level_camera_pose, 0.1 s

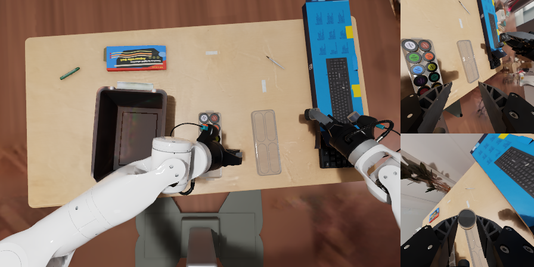R 338 720 114, -39 62 68, 72 67 -20, 32. L 94 706 8, 59 80 10, 80 -56 -20, 49. Camera 875, 1 100 9, 100 -1 0
R585680279461562568572567480032 L524677252559580510580444480049

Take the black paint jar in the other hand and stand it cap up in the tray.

R574674273444549567556582486000 L526669254574565519568429481050
